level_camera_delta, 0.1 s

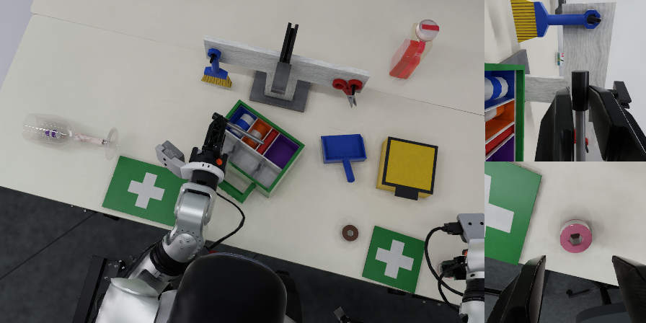R 398 881 29, 0 100 0, 100 0 3, 49. L -40 783 276, 22 18 96, 4 -98 18, 13. Camera 940, 0 97 26, 100 0 0

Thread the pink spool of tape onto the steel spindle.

R501516499500500500499 L500500500500500500487
